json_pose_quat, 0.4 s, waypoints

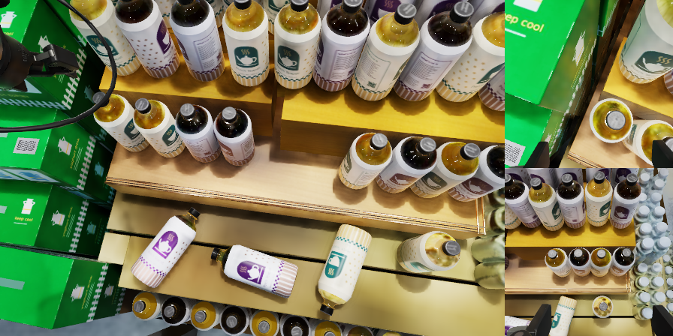R 380 -365 703, 48 1 -88, 0 -100 -2, 88. L 555 396 444, 34 14 -93, 40 -91 1, 88. Camera 271 -47 953, 31 11 -95, 15 -99 -6
{"right": {"position": [0.380, -0.365, 0.703], "rotation": [0.007, -0.969, 0.004, -0.248], "gripper": 0.088}, "left": {"position": [0.555, 0.396, 0.444], "rotation": [0.032, -0.961, -0.204, -0.185], "gripper": 0.088}}

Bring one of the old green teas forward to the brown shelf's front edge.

{"left": {"position": [0.576, 0.367, 0.361], "rotation": [0.049, -0.949, -0.253, -0.183]}}
